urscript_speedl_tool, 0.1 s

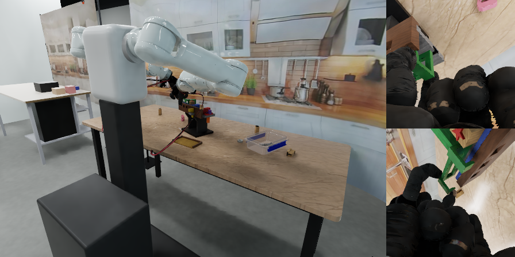R -74 275 1266, 14 91 39, 52 27 -81, 68, tips -30 -111 196, -30 -194 196, 6 -121 123, 17 -127 123, 27 -118 106. L -77 286 1366, 15 97 -20, 82 -1 57, 28, tips -6 117 196, -12 159 200, 3 115 136, 20 117 137, 34 114 113. Camera 485, 0 34 94, 100 0 0

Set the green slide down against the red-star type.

speedl(in_tool([0.000, 0.000, 0.000, 0.00, 0.00, 0.00]), a=5) # right
rq_move(66) # right
set_thumb([0.000, 0.000, 0.000]) # right
set_index([0.000, 0.000, 0.000]) # right
set_middle([0.000, 0.000, 0.000]) # right
set_ring([0.000, 0.000, 0.000]) # right
set_little([0.000, 0.000, 0.000]) # right
speedl(in_tool([-0.010, -0.017, 0.022, 0.05, -0.05, 0.07]), a=5) # left
rq_move(255) # left
set_thumb([0.000, 0.000, 0.000]) # left
set_index([0.000, 0.000, 0.000]) # left
set_middle([0.000, 0.000, 0.000]) # left
set_ring([0.000, 0.000, 0.000]) # left
set_little([0.000, 0.000, 0.000]) # left
